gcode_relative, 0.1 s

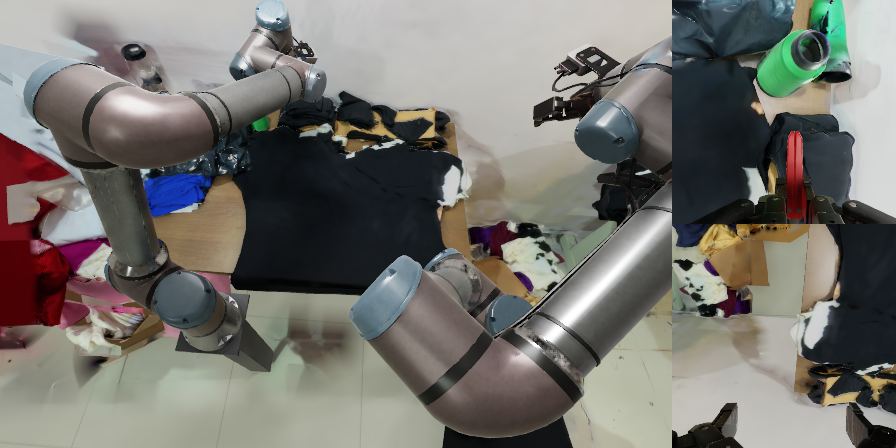R 371 -405 428, 48 0 -88, -1 100 -1, 87. L 671 220 192, 27 1 -96, 96 0 27, 14. Camera -197 22 961, 48 2 -88, 7 -100 2

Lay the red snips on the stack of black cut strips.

T2 G91 G1 X15.0 Y-4.6 Z-15.2 A0.0 B0.0 C0.0 S0.1
